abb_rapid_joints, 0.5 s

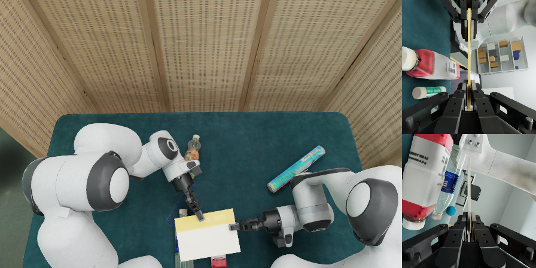R joints -44 20 27 -163 61 104 30, 207 -73 131, -18 98 -10, -33 3 94, 5. L joints 26 26 -33 -136 -30 96 33, 238 49 138, -82 -51 -27, -33 3 94, 5. Camera 38 29 1158, 46 3 -89, 5 -100 -1
T_ROB_R: MoveAbsJ [-44.4,19.6,27.1,-163.0,60.7,103.6,30.3], vmax, fine, tool0;
T_ROB_R: g_MoveTo 4.8;
T_ROB_L: MoveAbsJ [25.7,26.4,-33.3,-136.5,-30.1,95.5,32.9], vmax, fine, tool0;
T_ROB_L: g_MoveTo 4.7;

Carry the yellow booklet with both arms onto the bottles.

T_ROB_R: MoveAbsJ [-43.8,30.6,24.0,-161.8,60.1,108.6,26.2], vmax, fine, tool0;
T_ROB_R: g_MoveTo 2.0;
T_ROB_L: MoveAbsJ [23.5,31.2,-31.0,-136.1,-26.8,97.8,31.8], vmax, fine, tool0;
T_ROB_L: g_MoveTo 1.8;
